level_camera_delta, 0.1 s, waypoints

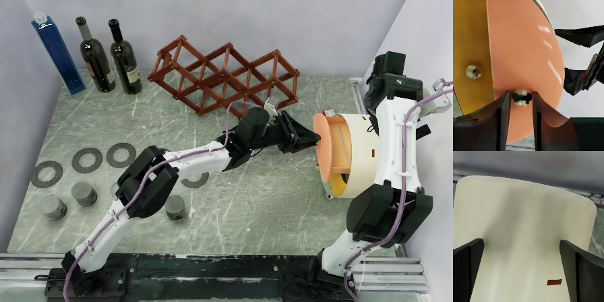R 448 676 475, 69 71 14, 17 3 -99, 81. L 268 735 495, 95 8 31, 7 -100 4, 21. Camera 944, 4 85 52, 100 -4 0

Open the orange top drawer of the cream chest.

R507514500495502500499 L488500503500504502479
